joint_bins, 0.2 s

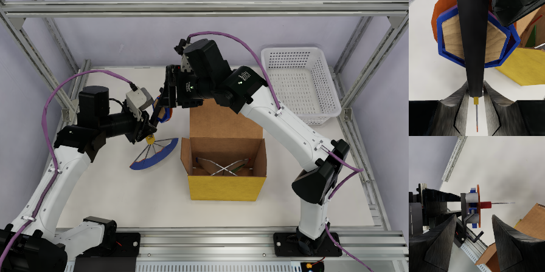R joints 49 108 123 -49 -7 33, 304 99 346, 44 70 -56, 47 -72 -51, 52. L joints -11 63 59 -32 37 24, 285 158 257, 52 -71 -47, -81 -59 -1, 18. Camera -167 1 954, 51 1 -86, 0 -100 -1

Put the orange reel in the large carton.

128 130 129 129 128 128 158 128 128 128 128 128 128 0
